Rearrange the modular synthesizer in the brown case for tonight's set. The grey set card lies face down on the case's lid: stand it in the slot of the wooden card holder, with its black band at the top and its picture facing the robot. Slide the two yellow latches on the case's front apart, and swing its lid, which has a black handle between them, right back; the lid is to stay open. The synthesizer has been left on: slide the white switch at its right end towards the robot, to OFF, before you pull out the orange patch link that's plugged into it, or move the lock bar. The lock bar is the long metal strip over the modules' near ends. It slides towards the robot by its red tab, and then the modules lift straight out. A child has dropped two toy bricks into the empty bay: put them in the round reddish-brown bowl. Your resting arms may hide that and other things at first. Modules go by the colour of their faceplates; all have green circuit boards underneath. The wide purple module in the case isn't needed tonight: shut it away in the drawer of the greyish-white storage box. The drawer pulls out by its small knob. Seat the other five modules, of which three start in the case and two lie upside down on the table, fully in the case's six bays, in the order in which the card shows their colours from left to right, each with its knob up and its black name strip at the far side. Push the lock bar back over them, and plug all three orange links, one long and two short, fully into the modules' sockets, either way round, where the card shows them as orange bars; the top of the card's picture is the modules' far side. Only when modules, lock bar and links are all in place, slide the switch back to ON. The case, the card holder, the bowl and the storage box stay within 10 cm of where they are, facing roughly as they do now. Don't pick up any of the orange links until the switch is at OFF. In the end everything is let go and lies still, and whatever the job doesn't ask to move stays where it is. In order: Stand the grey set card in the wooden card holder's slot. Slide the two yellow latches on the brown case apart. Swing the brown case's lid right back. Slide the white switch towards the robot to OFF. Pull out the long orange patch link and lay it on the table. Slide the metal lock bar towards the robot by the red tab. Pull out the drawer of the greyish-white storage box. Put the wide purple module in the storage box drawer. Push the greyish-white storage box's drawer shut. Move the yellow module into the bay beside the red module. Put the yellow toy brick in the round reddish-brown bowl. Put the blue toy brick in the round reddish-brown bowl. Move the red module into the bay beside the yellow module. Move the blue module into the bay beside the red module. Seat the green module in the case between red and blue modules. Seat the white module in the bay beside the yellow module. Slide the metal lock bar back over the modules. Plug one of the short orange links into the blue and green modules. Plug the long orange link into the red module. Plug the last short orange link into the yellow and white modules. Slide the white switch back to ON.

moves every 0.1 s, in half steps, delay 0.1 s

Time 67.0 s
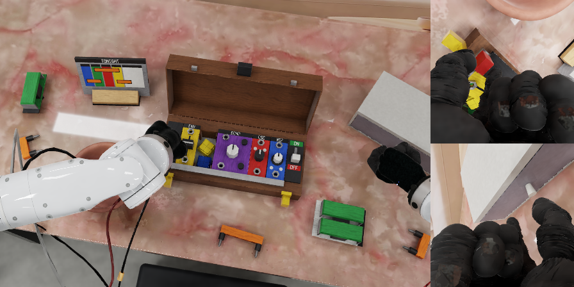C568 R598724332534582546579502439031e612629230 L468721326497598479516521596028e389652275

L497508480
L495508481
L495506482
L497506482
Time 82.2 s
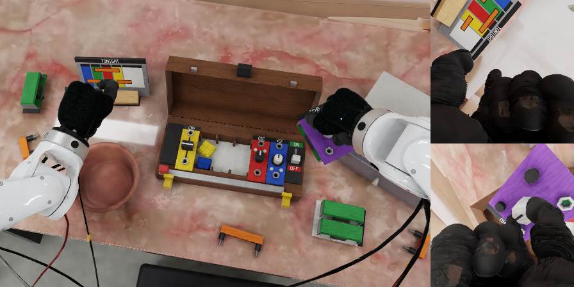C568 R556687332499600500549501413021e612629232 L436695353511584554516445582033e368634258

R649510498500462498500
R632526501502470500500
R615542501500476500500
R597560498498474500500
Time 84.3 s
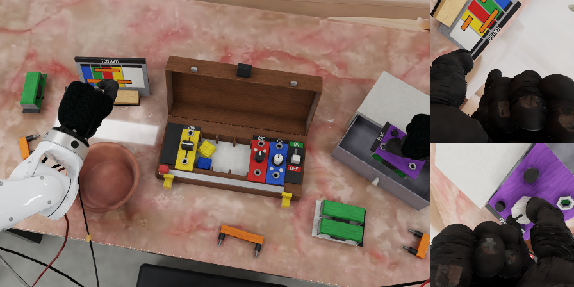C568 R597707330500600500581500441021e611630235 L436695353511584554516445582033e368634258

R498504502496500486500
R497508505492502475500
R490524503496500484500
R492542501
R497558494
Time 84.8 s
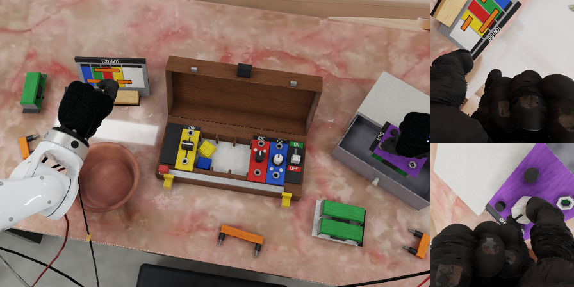C568 R598710332511599498579490440021e610630236 L436695353511584554516445582033e368634258

R497556492
R495544495
R495536495
R497532494
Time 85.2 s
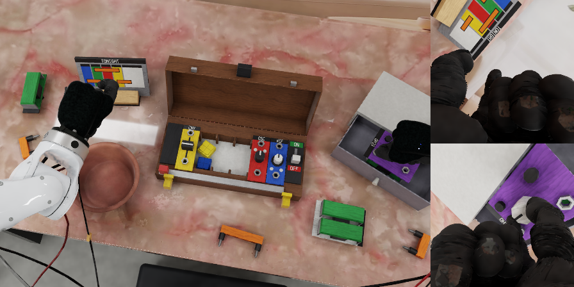C568 R598719332511599498579490440021e609634238 L436695353511584554516445582033e368634258

R497528494
R497524494
R495518495
R497520494
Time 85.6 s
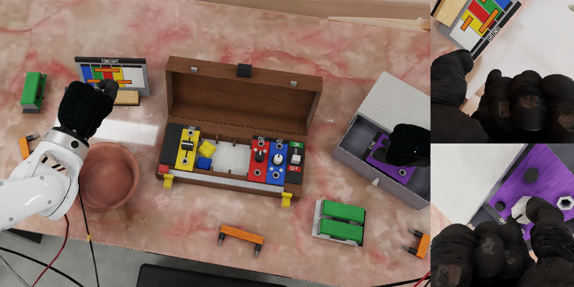C568 R598722331511599497579490440021e608635240 L436695353511584554516445582033e368634258

R497522496
R497522494
R495516495
R497512494
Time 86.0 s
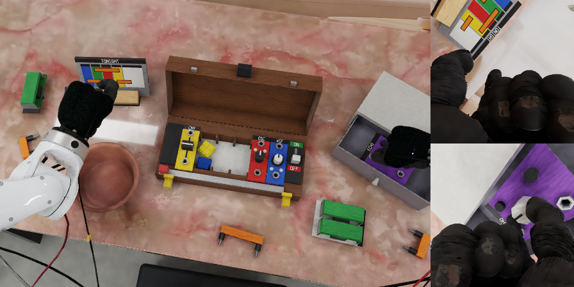C568 R598725331511599497579490440021e607636240 L436695353511584554516445582033e368634258

R497508494
R497508494
R497506494
R497506496
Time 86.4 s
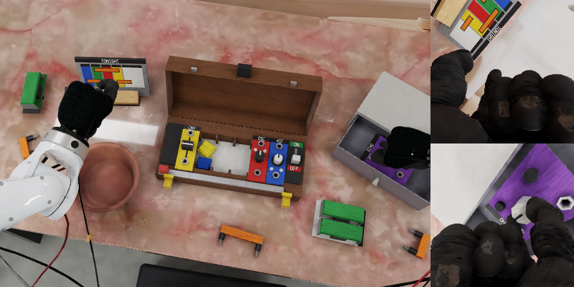C568 R598725331511599497579489440021e607636240 L436695353511584554516445582033e368634258

R497504496
R498504498
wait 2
R500502498500500500514
R500502498500500500511
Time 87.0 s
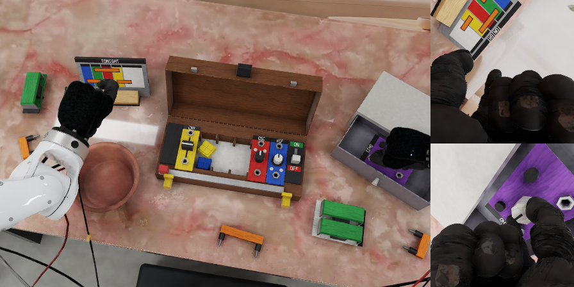C568 R597726331511599497579489440022e607636240 L436695353511584554516445582033e368634258

R500496498500500500511
R500488500500500500509
R502468502500500500505
R505448505
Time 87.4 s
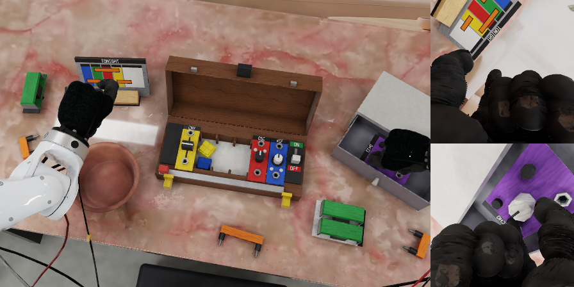C568 R596725330511599496580489441033e607636240 L436695353511584554516445582033e368634258

R505432507
R505428503
R495450493508500499493
R485474484514500498493
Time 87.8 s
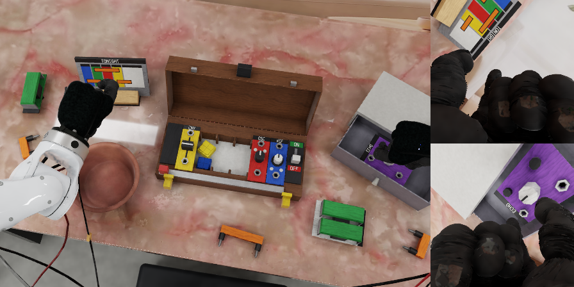C568 R596713330511599498580490441033e611630234 L436695353511584554516445582033e368634258

R460500445523498495479
R437510418535496493481
R445552415523496495487
R462588433510498497495
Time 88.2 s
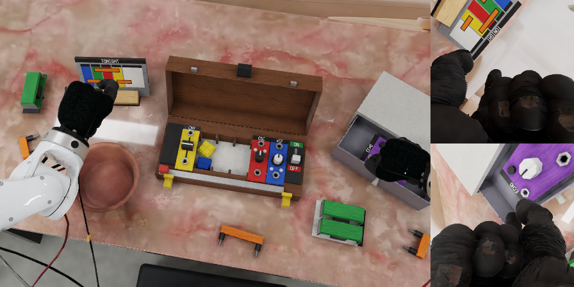C568 R586716319515597520581500441000e613626223 L436695353511584554516445582033e368634258

R483584466
R492568489
R513536516
R521514529
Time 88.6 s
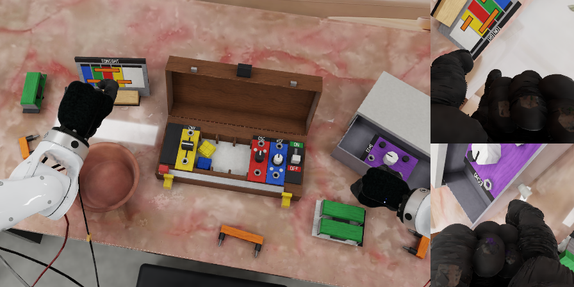C568 R584729316515597521581500441000e612630223 L436695353511584554516445582033e368634258

R533500548
R541494561
R546492568
R546490568
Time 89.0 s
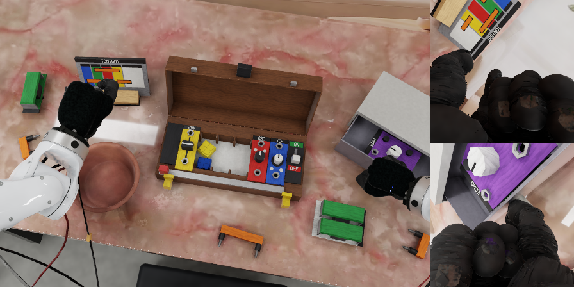C568 R590731323515597520581499442000e610634229 L436695353511584554516445582033e368634258

R546490568
R546490568
R534490552
R519492534
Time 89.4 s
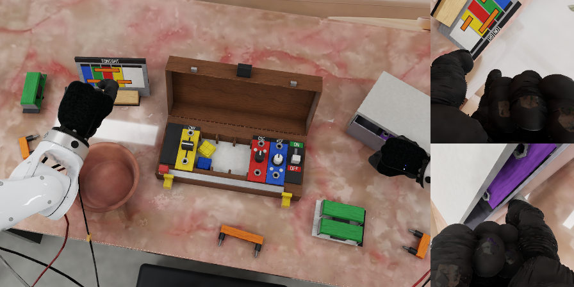C568 R598731334515597520581499441000e607639237 L436695353511584554516445582033e368634258

R511494521
R511496519
R508494513
R505494507
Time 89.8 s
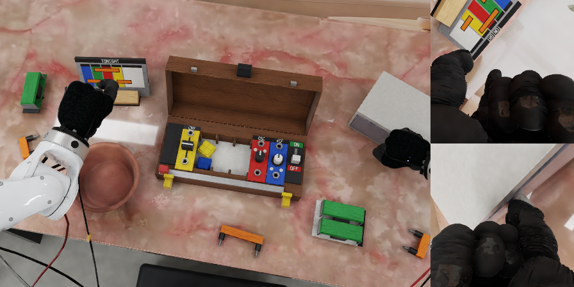C568 R600730338515597520581500441000e606640240 L436695353511584554516445582033e368634258

R503496506
R503496506
R503494504
R505494503
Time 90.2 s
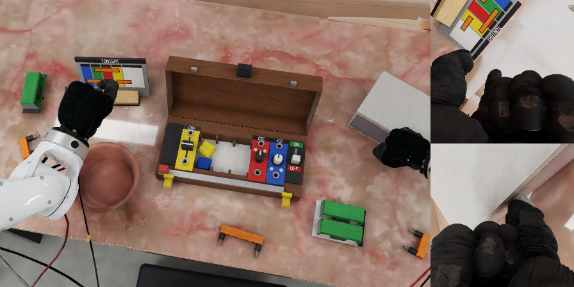C568 R600730338515597520581500441000e605640241 L436695353511584554516445582033e368634258

R505494503e497508496
R505496503
hold
hold
